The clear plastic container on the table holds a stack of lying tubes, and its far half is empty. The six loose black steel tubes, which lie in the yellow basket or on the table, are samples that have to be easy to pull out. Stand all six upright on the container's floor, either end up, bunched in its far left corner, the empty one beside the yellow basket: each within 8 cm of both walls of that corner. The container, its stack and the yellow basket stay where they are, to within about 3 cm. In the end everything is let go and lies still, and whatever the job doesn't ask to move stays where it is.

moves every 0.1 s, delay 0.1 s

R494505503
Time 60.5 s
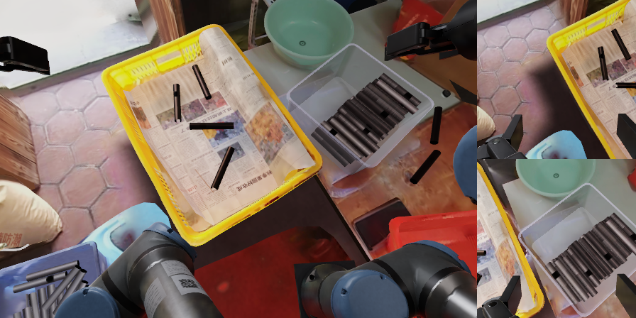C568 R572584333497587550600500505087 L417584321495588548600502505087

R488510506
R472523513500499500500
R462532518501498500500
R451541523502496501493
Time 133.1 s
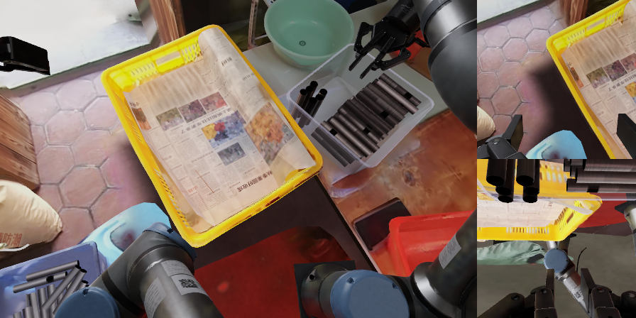C568 R572624357437548439569500428027 L417584321495588548600502505087

hold
hold
hold
hold
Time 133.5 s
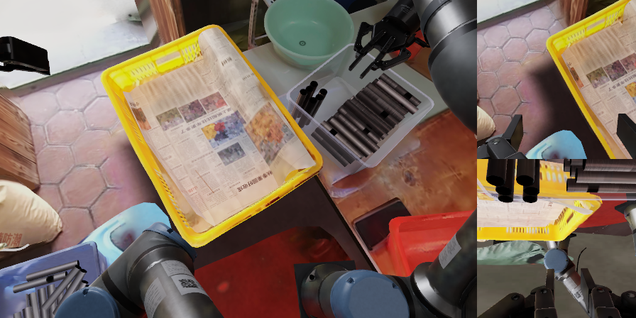C568 R572624357437548439569500428027 L417584321495588548600502505087

done
